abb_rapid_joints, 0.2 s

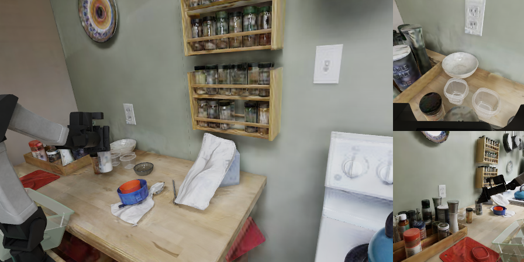R joints 22 84 44 20 -13 -3, 383 196 139, 76 56 -34, 58 -81 -4, 47. Camera -116 -633 494, 78 54 -33, 54 -83 -8
MoveAbsJ [22.0,84.3,44.0,19.8,-13.5,-2.5], vmax, fine, tool0;
g_MoveTo 47.0;

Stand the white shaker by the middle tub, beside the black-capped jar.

MoveAbsJ [21.0,87.9,40.9,33.3,-14.5,-2.9], vmax, fine, tool0;
g_MoveTo 35.8;
